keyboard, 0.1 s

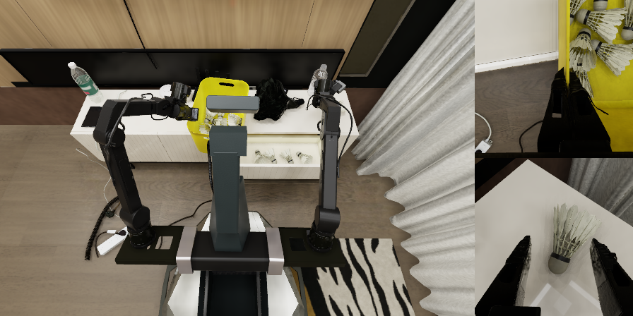R 498 872 801, 70 51 51, 59 -1 -81, 54. L -200 770 633, 14 82 56, 99 -5 -16, 3. Camera 950, 0 88 48, 100 0 0

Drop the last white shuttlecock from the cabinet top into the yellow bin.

R> d1 f3 w1 L> x3
